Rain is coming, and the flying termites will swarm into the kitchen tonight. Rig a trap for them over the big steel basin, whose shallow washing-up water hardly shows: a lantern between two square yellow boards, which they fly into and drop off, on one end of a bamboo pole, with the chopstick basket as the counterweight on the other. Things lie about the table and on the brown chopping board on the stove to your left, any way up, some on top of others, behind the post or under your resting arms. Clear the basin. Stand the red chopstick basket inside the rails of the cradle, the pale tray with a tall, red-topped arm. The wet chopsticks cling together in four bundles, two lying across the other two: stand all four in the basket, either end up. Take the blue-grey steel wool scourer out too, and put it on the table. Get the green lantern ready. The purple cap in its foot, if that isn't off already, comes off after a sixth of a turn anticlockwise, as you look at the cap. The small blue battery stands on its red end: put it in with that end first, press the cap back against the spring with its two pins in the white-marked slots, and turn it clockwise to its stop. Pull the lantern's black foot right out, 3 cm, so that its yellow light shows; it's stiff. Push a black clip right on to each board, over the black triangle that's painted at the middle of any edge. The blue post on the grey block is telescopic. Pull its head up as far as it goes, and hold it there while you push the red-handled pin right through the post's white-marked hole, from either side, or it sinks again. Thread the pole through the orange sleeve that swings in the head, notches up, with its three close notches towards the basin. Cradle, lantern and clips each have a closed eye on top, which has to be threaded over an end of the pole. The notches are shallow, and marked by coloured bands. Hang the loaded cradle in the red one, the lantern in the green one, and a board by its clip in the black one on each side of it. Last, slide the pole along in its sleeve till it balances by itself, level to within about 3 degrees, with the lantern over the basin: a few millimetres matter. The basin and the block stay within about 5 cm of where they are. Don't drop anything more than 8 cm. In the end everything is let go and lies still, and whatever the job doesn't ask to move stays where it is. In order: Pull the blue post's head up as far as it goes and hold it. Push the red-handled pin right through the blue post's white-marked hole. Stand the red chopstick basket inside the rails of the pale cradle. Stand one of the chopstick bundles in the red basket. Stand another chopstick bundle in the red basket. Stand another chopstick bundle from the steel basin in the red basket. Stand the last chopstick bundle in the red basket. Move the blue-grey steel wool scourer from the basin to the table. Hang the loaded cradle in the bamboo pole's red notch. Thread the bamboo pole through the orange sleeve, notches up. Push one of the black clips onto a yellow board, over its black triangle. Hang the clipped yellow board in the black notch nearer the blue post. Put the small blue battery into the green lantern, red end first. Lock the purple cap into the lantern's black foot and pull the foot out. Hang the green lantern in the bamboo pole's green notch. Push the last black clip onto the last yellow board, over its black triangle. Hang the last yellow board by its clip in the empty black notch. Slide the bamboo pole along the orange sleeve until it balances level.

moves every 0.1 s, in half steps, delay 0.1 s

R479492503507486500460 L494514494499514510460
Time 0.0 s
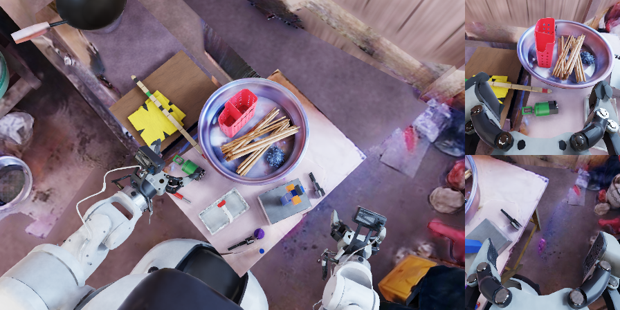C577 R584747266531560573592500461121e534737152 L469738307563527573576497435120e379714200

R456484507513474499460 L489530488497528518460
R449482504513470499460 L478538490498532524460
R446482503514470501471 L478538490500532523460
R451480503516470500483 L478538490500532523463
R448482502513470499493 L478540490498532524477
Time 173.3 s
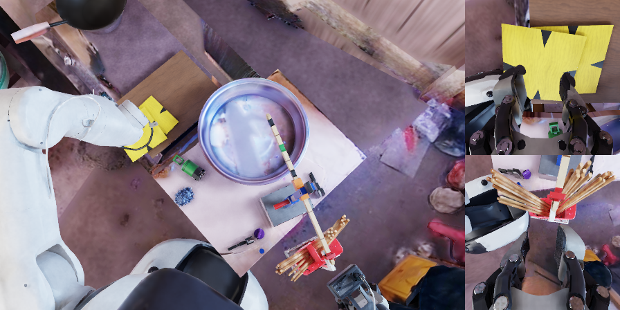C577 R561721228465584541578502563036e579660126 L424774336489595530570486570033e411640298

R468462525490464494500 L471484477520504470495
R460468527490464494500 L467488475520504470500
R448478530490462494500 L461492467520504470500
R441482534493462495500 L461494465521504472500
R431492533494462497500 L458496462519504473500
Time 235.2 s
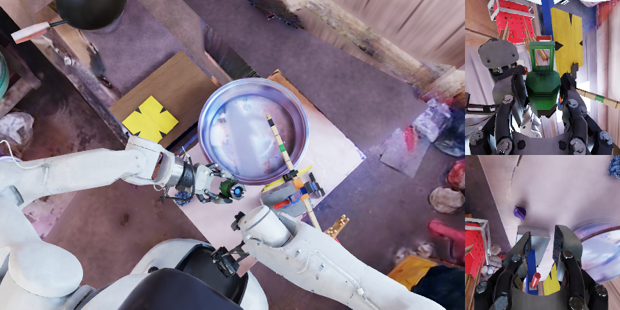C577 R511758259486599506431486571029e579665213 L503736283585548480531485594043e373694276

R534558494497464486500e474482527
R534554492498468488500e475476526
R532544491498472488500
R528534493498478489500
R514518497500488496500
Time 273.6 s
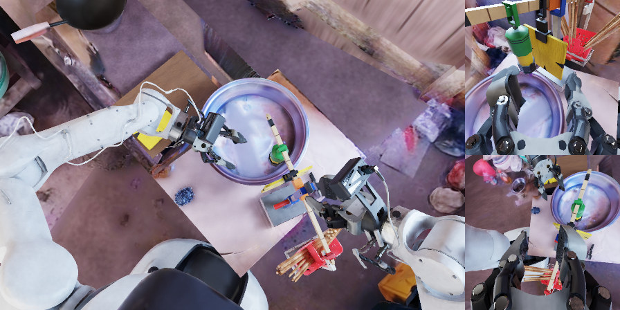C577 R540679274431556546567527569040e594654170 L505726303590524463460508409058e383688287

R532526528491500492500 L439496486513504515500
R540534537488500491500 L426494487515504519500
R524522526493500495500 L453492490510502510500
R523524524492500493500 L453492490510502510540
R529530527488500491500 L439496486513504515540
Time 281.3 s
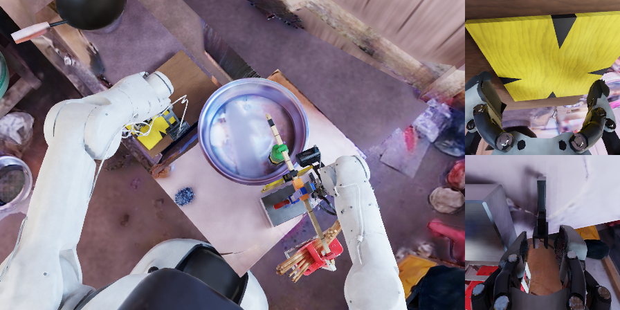C577 R569786287498600498591503541027e568681223 L435789350479598506431490428115e432664301

R500500500500500500473
R500500500500500500480
R503500501500500500480
R500500500500500500480
hold
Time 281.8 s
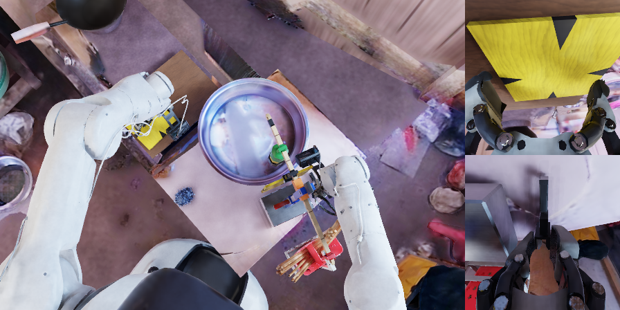C577 R569786287498600498591503542020e568681223 L435789350480598506431490428115e432664301

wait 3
R501478502 L492500493
R502458503 L485502486
R506436510499502498490 L467500475
R506428510496500498490 L459500468
R502424512 L454500464
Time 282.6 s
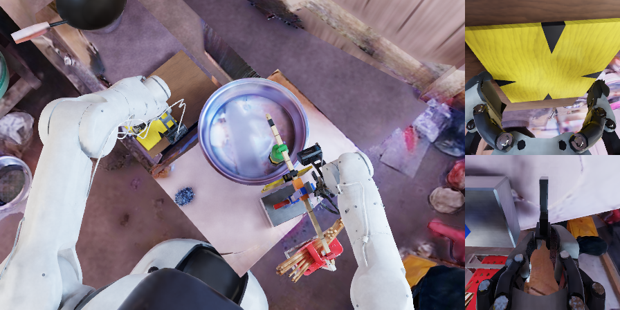C577 R570776288499600495591503542020e570676222 L432789347481598507431491428115e430661302

R502422512499500498490 L453502462
R503446510 L462502471
R503448510e506482494 L466504473
R502446503497500499490 L468504477
R502442508 L468504477
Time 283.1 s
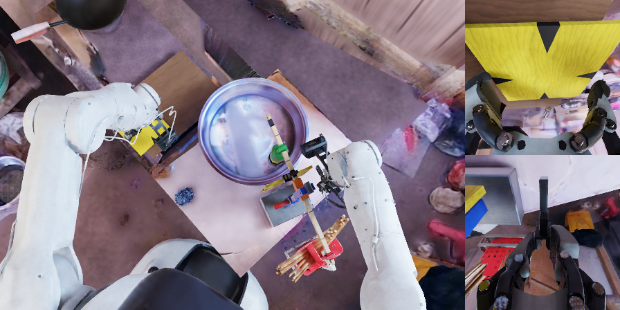C577 R570762289500600494591502542021e571668221 L427789342481598507431492428117e427657302

R500466507 L473506481
R500472504 L478506485
R501472502 L480506486
R501468506 L481506488
R500474504 L481506488
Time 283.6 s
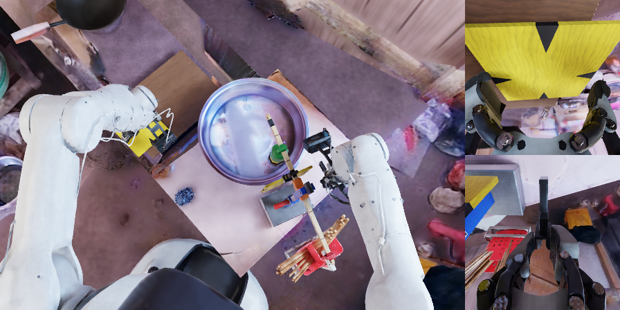C577 R570755290500600494591502542021e572665221 L426789341481598507431492428117e426656302

R499480503e493478504 L481506488
R501482502e491476505 L481506488
R505482501 L481506488
R502482503 L481506488
R499484503 L481506488
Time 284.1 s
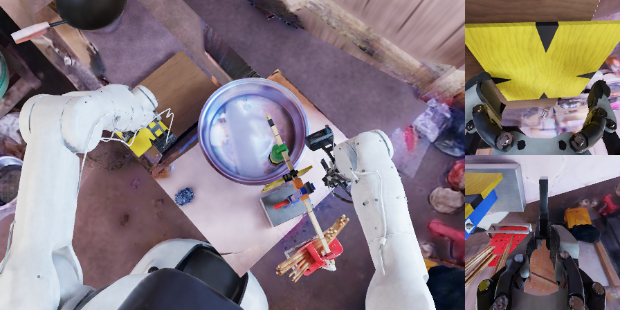C577 R571750290500600494591502541021e571661221 L426789341481598507431492428117e426656302

R499490503 L481506488
R499494503 L481506488
L481506488
L481506488
L481506488
L481506488
L481506488
L481506488
L481506488
L481506488
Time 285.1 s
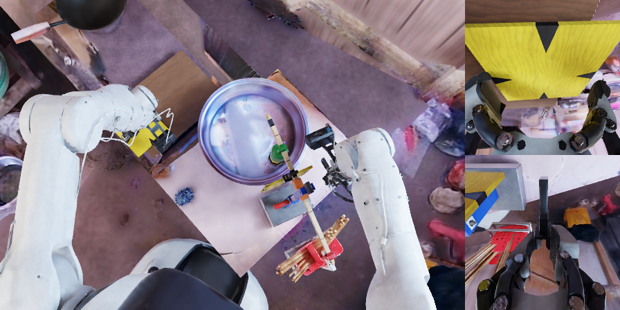C577 R571749291500600494591502542021e571660221 L426789341481598507431492428117e426656302

L481506488
L481506488
L481506488
L493502495
L502500503
L502500503
L505502504
L506504506
L505504504
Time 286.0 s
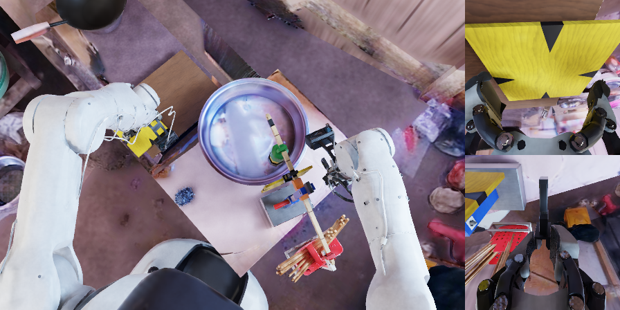C577 R571749291500600494591502542021e571660221 L427789342480598506431490428116e427657302

L498504501
L493504495
L488502491
L489502493
L485500495
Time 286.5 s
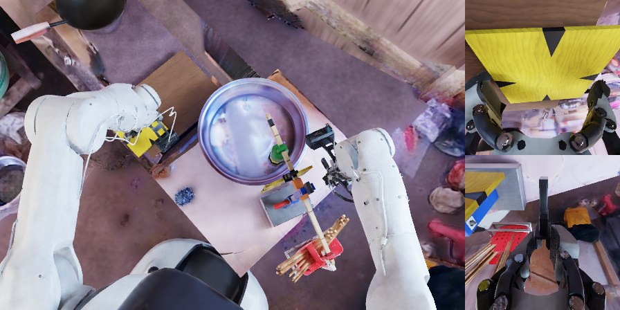C577 R571749291500600494591502542021e571660221 L427789341480598506431490428116e427658302

L482500492
L482500492
L482500492
L480500489
L481502490
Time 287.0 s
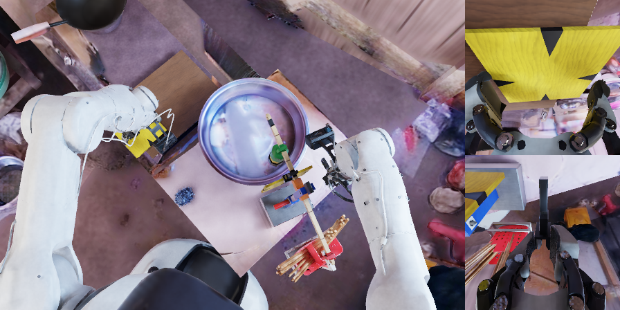C577 R571749291500600494591502542021e571660221 L425789340481598506431491428116e426657302

L484502493
L488502495
L488502495
L488502495
L488502495
L488502495
L489502497
L491502496
L491502496
L491502496
L491502496
L491502496
L491502496
L492502498
L492502498
L494502497
L494502497
L494502497
R502470503 L496488500
R504440507 L499474503
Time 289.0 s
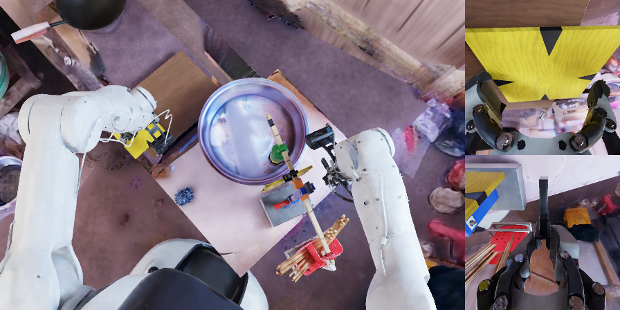C577 R570747290500600493591503542020e571659221 L423788339480598505431489428116e424654302

R505428513 L509466511
R500430521506498506490 L503468494510502490460
R492432526507494512490 L489472469517504481460
R491432528510494513490e489470502 L478476450513502479460
R483438535513492518490e489474502 L480472449516502475460
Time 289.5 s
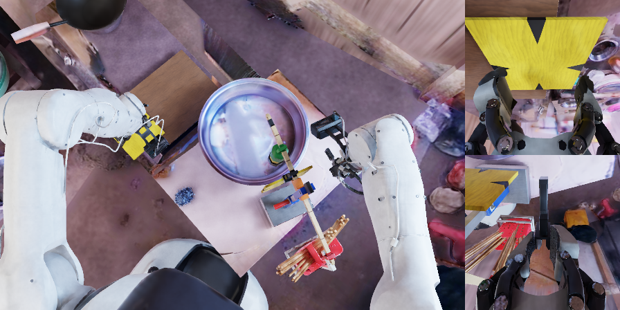C577 R569730295492600497589508545020e570654220 L420782334488598513429501429073e416646300

R482440540517490522490 L477470448521502472460e404456474
R489460529513494518490 L483478459514500480467e426474480
R481462527514494520490 L486480460515500478483
R469456530517490525490 L488476463524504470494
R478468522513494518490 L483486466512500481500
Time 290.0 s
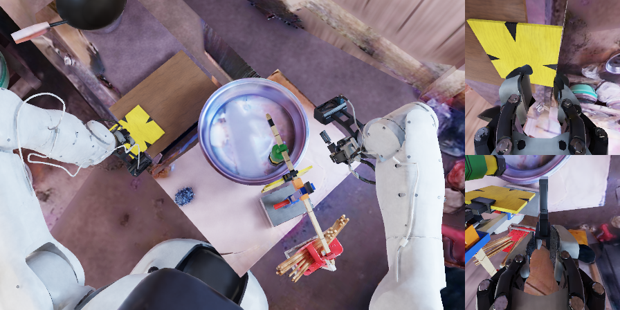C577 R563717303473596509582518555020e569651220 L415777323511595530430529435027e399639295

R474468510511494519490 L488486470512500481500
R457460506515490526490e514484480 L492480474522504474500
R468470505513494518490e510482485 L483490471513500483500
R472472495511494515490 L489492481513500483500
R455464489513492523490 L498488488520502475500
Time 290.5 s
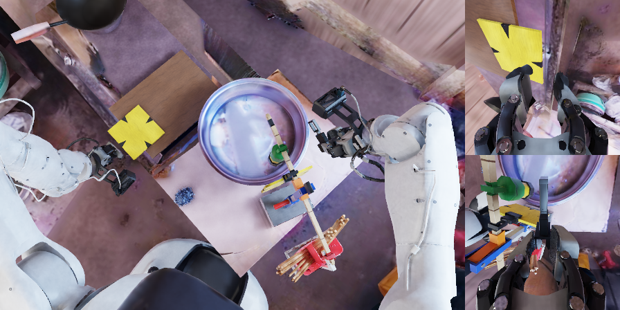C577 R555709305457589517575525562020e572649217 L412774317527587542435548441027e388641292

R458464492512494521490 L486496480512500481500
R457466485513494518490 L489500485513500483500
R447464480515492522490 L499496494518502478500
R450466478512492521490 L492500491515500482500
R450466478512492521490 L494504497517502481500
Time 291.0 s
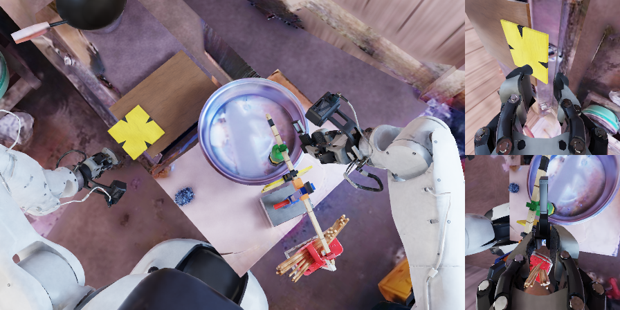C577 R542700302440577523565530569020e579648209 L410773312542575552444566449027e378648287

R444462475513492523490 L498506501518502478500e420550449
R447464475514492520490e530524464 L498506504516500479500e415550436
R447464475514492520490e529532470 L502506512519500477500
R440462477515492526490 L505508518523502475500
R450470480513494523490 L501508518519498480500
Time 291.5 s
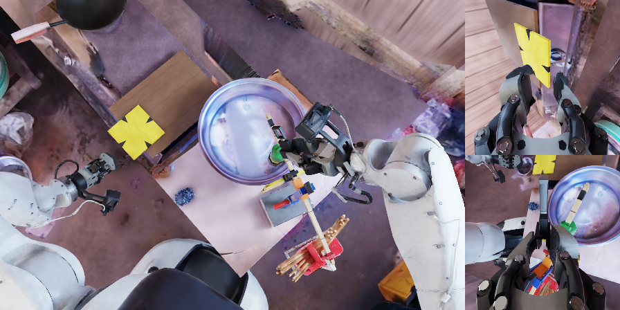C577 R528690296425560527554532578020e584651202 L412776310557557559457582462027e362662272

R451470482513494523490 L501514522519498480500
R444464483514492524490 L510516526523500475500
R455470486511494519490e511534491 L502512531520496479500e480598392
R455470489512494521490e510540494 L507514533519498477500e506600418
R446462490516494528490 L510520538523500475500
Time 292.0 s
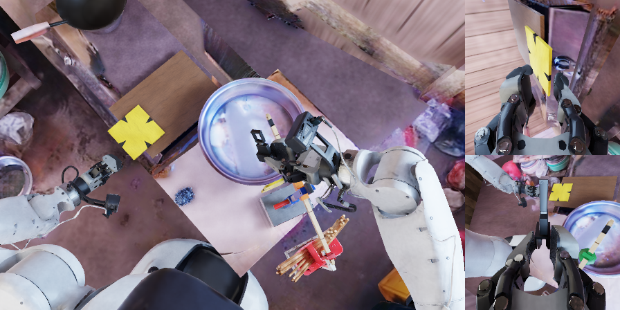C577 R518682293415543529545532583020e587656198 L413781312566539564471592474027e353683248

R455472489512494521490 L507518533519498480500
R460474491511494519490 L509520532518500483500
R460470495512494521490 L512522532519502480500e558600469
R460472495512494521490e500542507 L511526531517500481500e568600470
R475486496507498512490e500538504 L499510531512494489500
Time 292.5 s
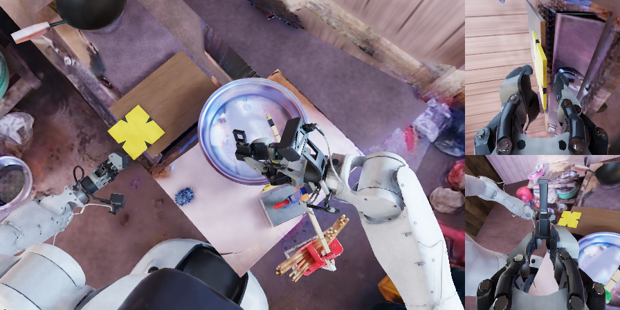C577 R506673292406521528533529590020e588663199 L417788316573515566490599489027e362706238

R480488498506498510490 L492498523507496496500
R481486499506498510490 L494492513
R480486498506498510490 L495494512e511514480
R483490498505498509490 L497494511e513516474
R485492497504498507490e495528507 L490494510
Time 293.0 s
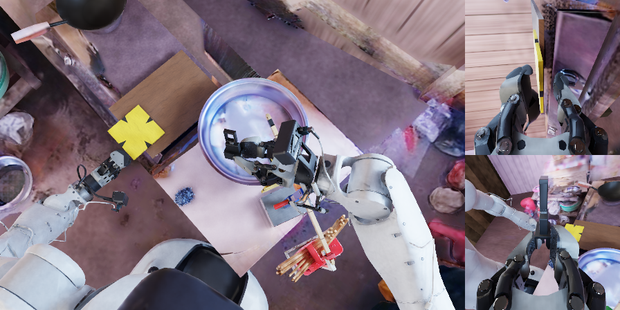C577 R502670291405512528530527591020e588668200 L417788319573513567491599491027e367713235

R486492499503498505490e495530507 L495498503
R487492498502498508490
R488492500504498507490 Le513514474
R490496499503498505490 Le517518469
R493498500 L495498503
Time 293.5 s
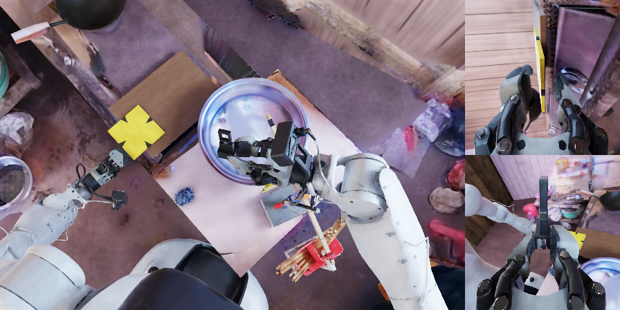C577 R498667291404506526527525593020e587672201 L417788319572512568492599492027e368714232

hold
hold
hold
hold
hold
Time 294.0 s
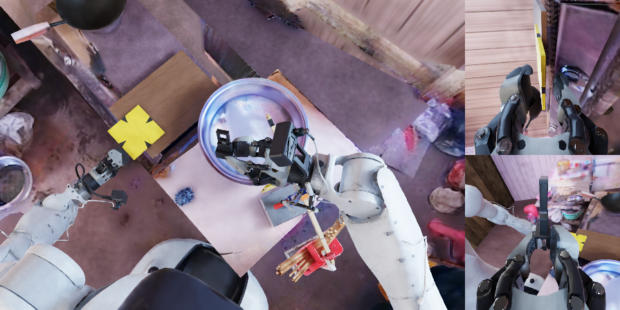C577 R498667291404506526527525593020e587673201 L416788320572512568491599492027e369715231

hold
hold
hold
L512500514
L520502523
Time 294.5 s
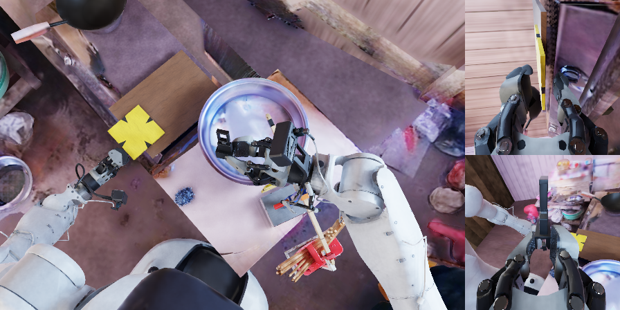C577 R498667291404506526527525593020e587673201 L417788320572512568491599491027e370716230

L522500527
L518502520e520518498
L515502514e519518494
L507498517
L508500514
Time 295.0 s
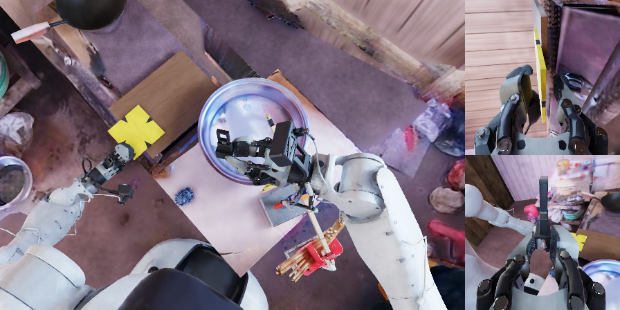C577 R498667291404506526527525593020e587673201 L421788325572512568491599491027e373719231

L510502513
L511502512
L512504509e516512496
L507502505500500500474e513510495
L500498507500498500474
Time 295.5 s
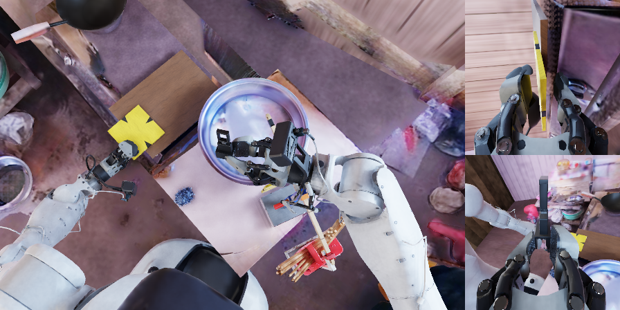C577 R498667291404506526527525593020e587673201 L424789326573512568491599491021e375720232

L498498504500498500485
L497504499498500501493
L497504499498500501493
L497504499498500501493
L497504499
L497504499
L497504499
L497504499
L497504499
L499504498
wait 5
L499472498
L500444500
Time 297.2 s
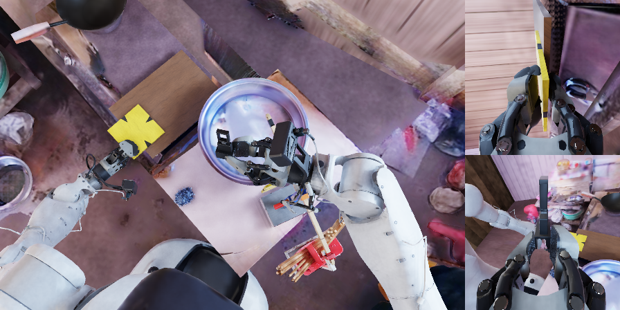C577 R498667291404506526527525593020e587673201 L423788327572513568491599490008e374719231

L509416495499502498493
L521404493494506494495
L539406484482512489495
L552414477474514487495
L559418471471516486495
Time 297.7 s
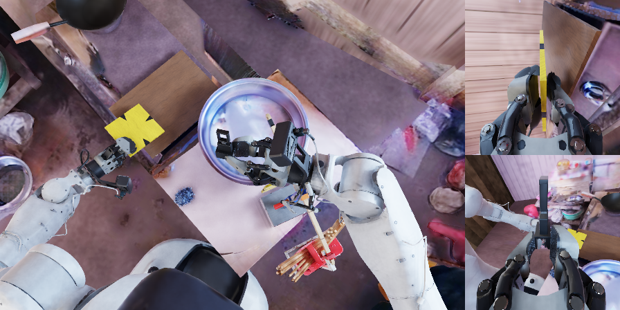C577 R498667291404506526527525593020e587673201 L427773325575520564494597477006e364709226

L559418471470516485495
L559418473470516485495
L559420473471516486495
L559420473471516486495
L560420475470514485495
